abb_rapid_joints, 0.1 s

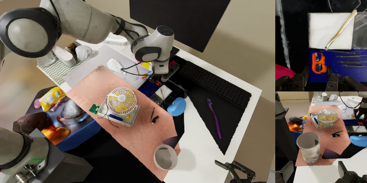R joints 52 -65 -94 -151 -19 123 -97, 351 -327 175, 7 82 -57, 100 -9 0, 88. L joints 4 56 -32 -82 35 128 60, 677 60 14, 0 0 -100, -99 13 0, 41. Camera 208 -137 715, 42 30 -86, 58 -81 0
T_ROB_R: MoveAbsJ [51.8,-65.1,-94.4,-150.7,-19.2,122.8,-97.2], vmax, fine, tool0;
T_ROB_R: g_MoveTo 87.8;
T_ROB_L: MoveAbsJ [4.5,55.7,-31.5,-82.4,34.5,128.3,59.8], vmax, fine, tool0;
T_ROB_L: g_MoveTo 40.5;

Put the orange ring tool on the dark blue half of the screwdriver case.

T_ROB_L: MoveAbsJ [5.3,51.8,-32.6,-85.3,33.1,127.0,56.5], vmax, fine, tool0;
T_ROB_L: g_MoveTo 40.6;
